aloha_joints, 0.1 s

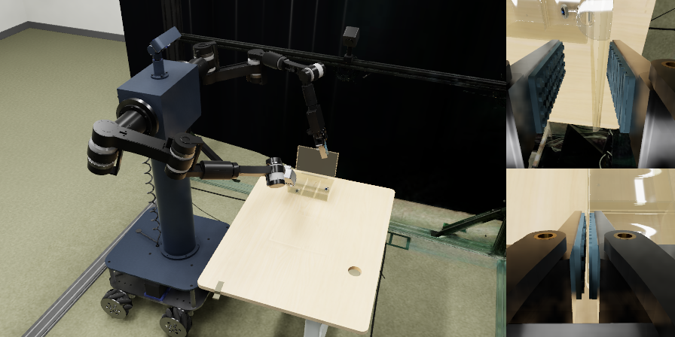R joints -21 106 -23 116 50 -67, 484 173 38, 1 67 -75, 100 -1 1, 2. L joints -5 51 -71 92 -74 -35, 606 277 163, 34 -12 -93, -1 99 -13, 27. Camera 914 -1472 1278, -28 78 -56, 94 34 0
[-0.095, 0.889, -1.247, 1.611, -1.289, -0.615, 0.32, -0.359, 1.858, -0.408, 2.019, 0.880, -1.171, 0.02]

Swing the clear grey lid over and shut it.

[-0.107, 1.230, -1.072, 1.815, -1.457, -0.715, 0.30, -0.359, 1.858, -0.408, 2.019, 0.880, -1.172, 0.00]
